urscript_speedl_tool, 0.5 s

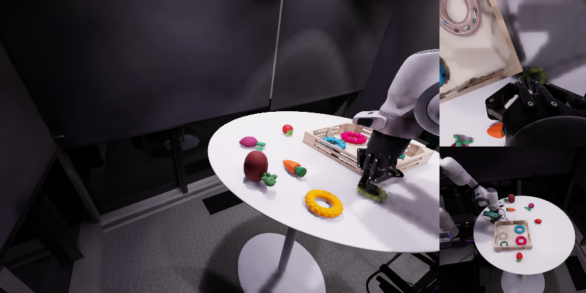R 423 362 399, -1 100 0, -3 0 -100, 18. Camera 378, -1 49 87, 100 3 0

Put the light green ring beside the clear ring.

speedl(in_tool([0.004, -0.004, -0.065, 0.00, 0.00, 0.03]), a=5)
rq_move(255)
